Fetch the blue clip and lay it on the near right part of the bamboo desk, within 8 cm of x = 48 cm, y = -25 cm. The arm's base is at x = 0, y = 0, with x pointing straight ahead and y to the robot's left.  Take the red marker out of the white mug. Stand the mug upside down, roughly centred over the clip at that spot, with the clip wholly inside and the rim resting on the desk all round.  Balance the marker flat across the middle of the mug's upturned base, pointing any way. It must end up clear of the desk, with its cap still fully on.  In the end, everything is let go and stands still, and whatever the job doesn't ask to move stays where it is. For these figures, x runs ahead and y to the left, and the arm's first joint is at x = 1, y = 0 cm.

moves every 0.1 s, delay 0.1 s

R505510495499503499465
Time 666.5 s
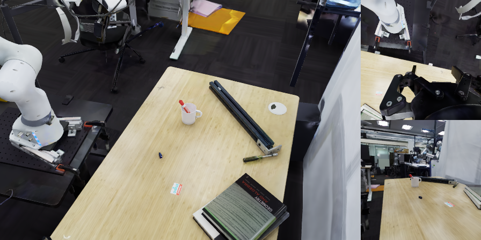C545 R427644509477594523515480597088e325586478

R510520491499506499465
R515532485498510498467
R518540480497512498478
R520544477496514498487
R515535480497511498500
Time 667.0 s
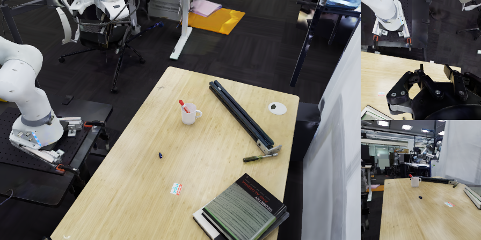C545 R432654505480595524523481595053e326585478

R515535480496511498500
R516536480496512497500
R518540478495514497500
R513533482496511498500
R514534481495511498500
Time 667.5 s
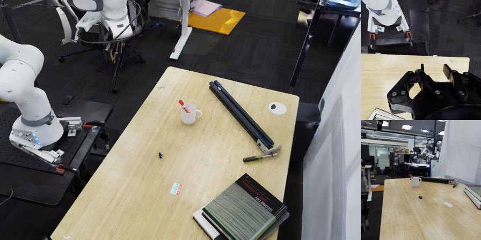C545 R438666499485596524535482592053e329584480

R516535480495512498500
R518540478494514498500
R514533481495511498500
R514535480495511499500
R516536480495512499500
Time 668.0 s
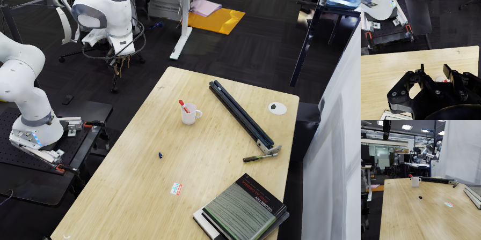C545 R443678493490597523547484587053e334583481

R518539478494513498500
R514533481495511499500
R514534481495511499500
R516535480494512499500
R518539477494513499500
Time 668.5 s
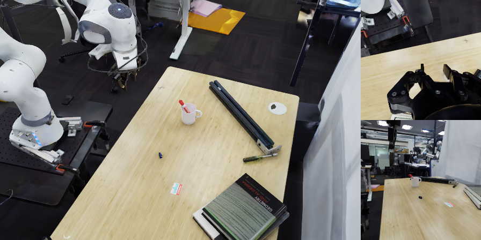C545 R449691487495598520558486580053e342581481

R514533481495510500500
R514535481495511500500
R516536480495512500500
R518540478494513500500
R514533482495510500500
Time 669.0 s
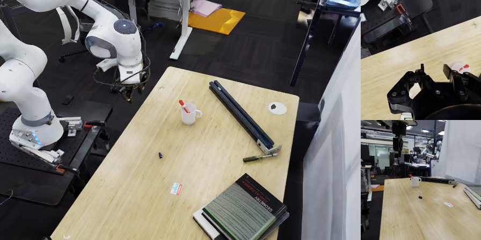C545 R455703481498599516568489572053e352580480

R515534482495510500500
R516536481495511500500
R519539479495513500500
R515532483496511500500
R517533483496511501500
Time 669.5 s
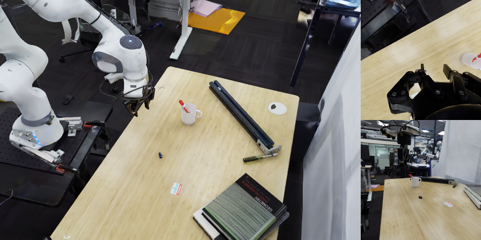C545 R460716474500599512577492563053e365581477

R520534482496512501500
R523537480496513500500
R520531484497510500500
R520534484497511501500
R522536482497512501500
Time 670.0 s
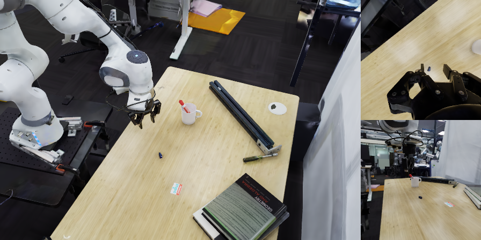C545 R465728469501600508585495553053e379584472

R524539480496513501500
R520532483497510501500
R519532483497510501500
R518529485497510500500
R518526486497509500500
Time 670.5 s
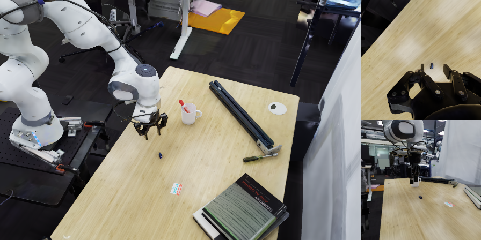C545 R471740463500600504591498541053e392589467

R516524489497508500500
R514520491498507500500
R512516493498506500500
R510513494498504500500
R509511494498504500500
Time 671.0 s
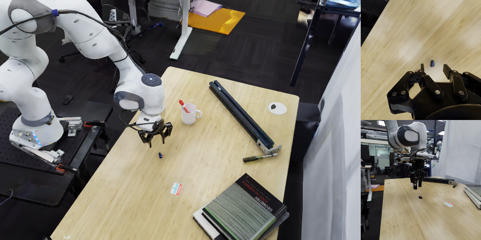C545 R474747459500600502594500534053e400594465

R508509495498503500500
R508509494498503500500
R508509494498503500500
R507507495498503499500
R505505497498502499500
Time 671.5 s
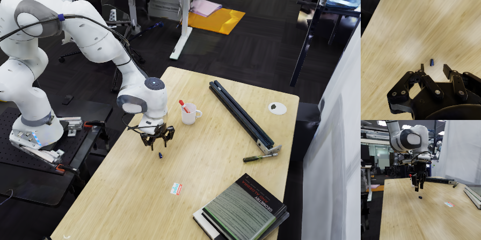C545 R476750458499600502595500531053e403596465

R504503498
R503501498
R503500498
R503500498
R502500499
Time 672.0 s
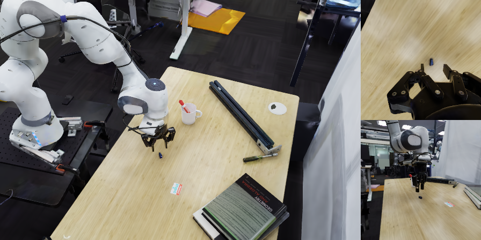C545 R477751457500600501595500530053e404597465

hold
hold
hold
hold
hold
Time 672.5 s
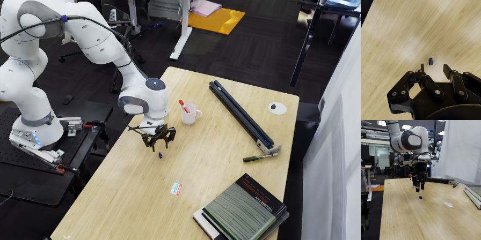C545 R477751457500600500595500530053e405598465

R500506499
R500512499
R500518499
R500521499
R501520500
R501517500
R502513500
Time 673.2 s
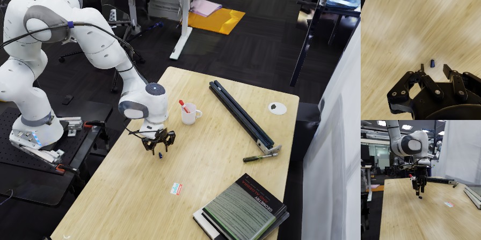C545 R477757457500600500595500530053e408601464

R502511500
R501509500
R501509500
R501508500
R501507500
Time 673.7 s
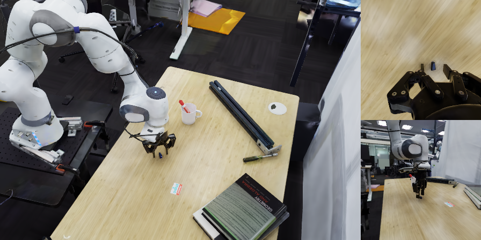C545 R477761457500600500595500530053e411603464

R500504500
R500502500
hold
hold
hold
R500499500500500500460
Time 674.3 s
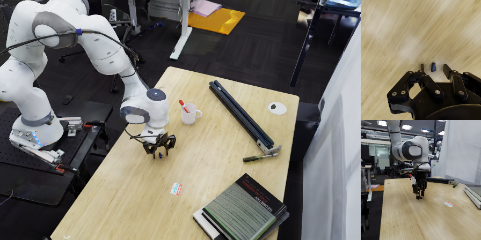C545 R477762457500600500595500530053e412604464

R500500500500500500460
R500500500500500500460
R500500500500500500460
R500500500500500500470
R500500500500500500479
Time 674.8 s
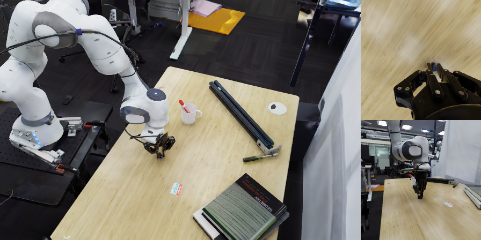C545 R477762457500600500595500530011e412604464

R500500500500500500489
R500500500500500500491
R500500500500500500491
R500500500500500500491
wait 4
R499492499
R499485497
R494475484500495500491
R489465471500490501491
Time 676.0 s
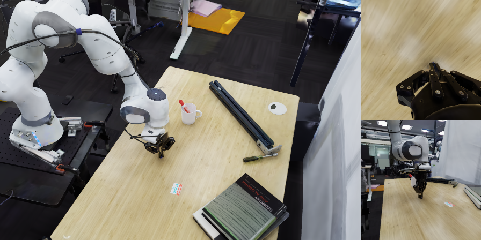C545 R478761456501600500595499530010e410603463

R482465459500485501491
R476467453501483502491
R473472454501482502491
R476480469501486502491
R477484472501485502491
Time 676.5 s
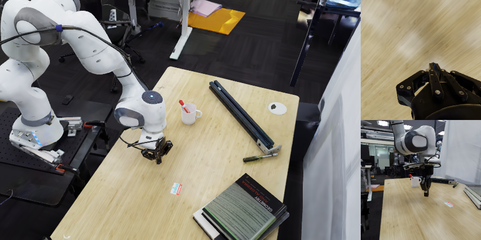C545 R475753439501600499589500545008e404599458

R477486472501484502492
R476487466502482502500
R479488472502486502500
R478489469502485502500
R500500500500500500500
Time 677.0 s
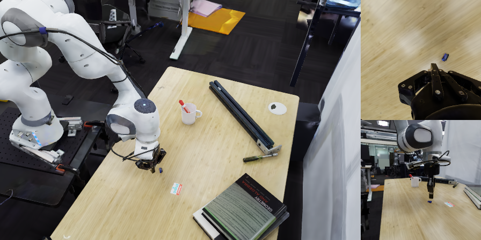C545 R470751426501600499581500559000e401598454

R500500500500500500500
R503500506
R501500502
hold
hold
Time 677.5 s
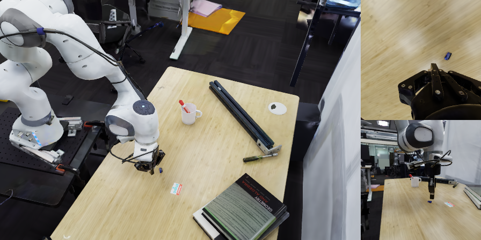C545 R470751427501600499581500558000e400597453

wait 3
R502501503500504500540
R505503507500508500540
R511505514501516500540
R516508521501521500540
R519510526501525501531
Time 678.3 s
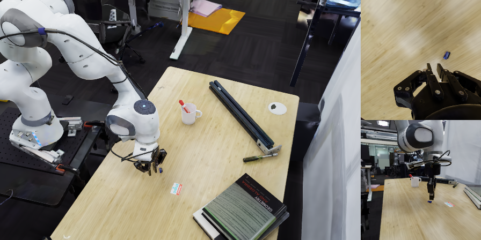C545 R472751429501600498587500549031e402598454

R520511528502527501522
R515508521502521501513
R510512515502516501500
R506514509501512501500
R504515507501511501500
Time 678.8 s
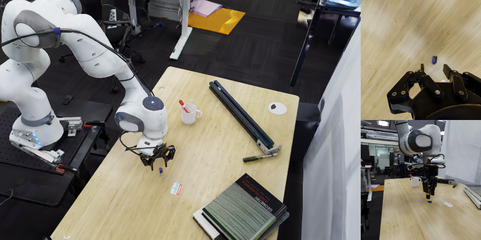C545 R477755436500600499596500527053e406601457

R504513506501508501500
R504512506501506500500
R504511505501504500500
R503511504
R502511503
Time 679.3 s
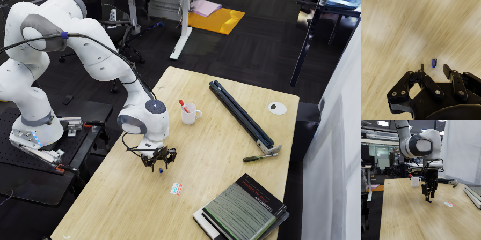C545 R477759437499600499598501521053e409604457

R502509503
R502508503
R502507504
R502505504
R502504504
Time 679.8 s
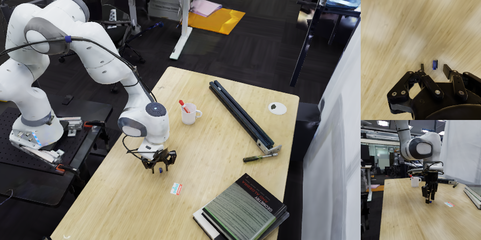C545 R478762436499600500598501521053e411605456

R502502504
R502501504
R502501504
R502501504
R501501503
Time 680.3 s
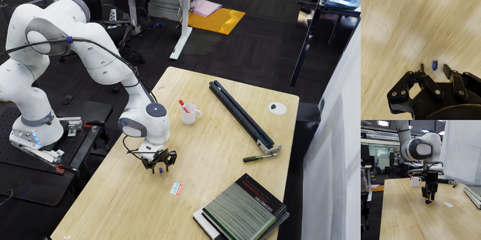C545 R478762437500600500598500520053e411606456

R501501502
hold
hold
hold
hold
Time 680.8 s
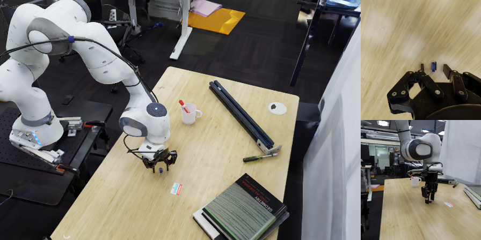C545 R478762437500600500598500519053e412606457

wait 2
R500500500500499500460
R500500500500499500460
R500500500500499500460
R500500500500499500460
R500500500500499500470
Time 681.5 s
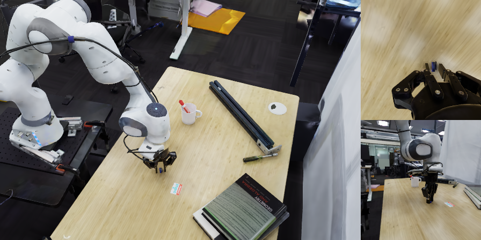C545 R478762437500600500598500519021e412606457

R500500500500499500479
R500500500500500500489
R500500500500500500491
R500500500500500500491
R500500500500500500491
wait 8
R499493499
R498486498
R493475487500495500491
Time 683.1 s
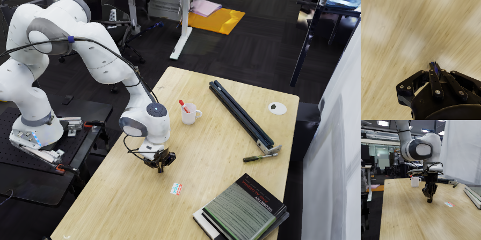C545 R478762437500600500598500520010e411605457

R487464477500491500491
R480462465500487501491
R472464460501485501491
R469469461501485502491
R467477463501484502491
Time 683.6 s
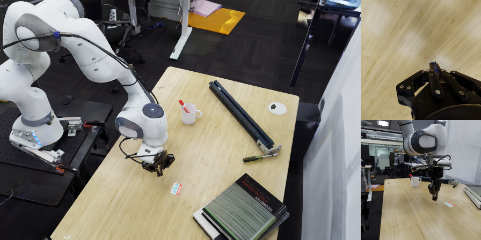C545 R476753424502600499594499534010e406602453

R467482464501483502491
R468486466501483502491
R469490465501483502491
R469493464501483502491
R471496464501483502491
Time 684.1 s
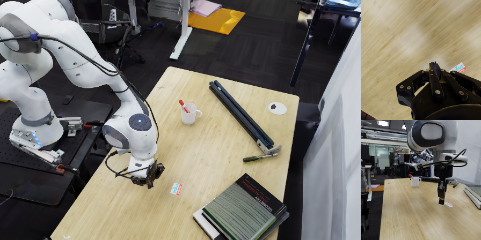C545 R467751408501600500585499552010e400600447

R472501464500483502491
R474506464500483502491
R477510466501483502491
R485509476501487501491
R490512479501490501491
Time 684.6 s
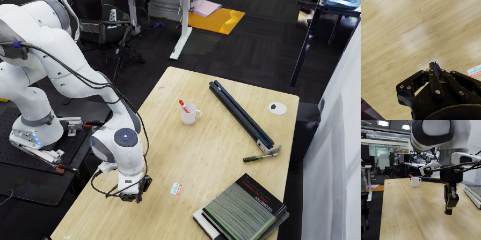C545 R458753394500600500574500568010e397601441

R493514483500491501491
R495514485500492500491
R496514486500493500491
R497512488500495500491
R498510491500496500491
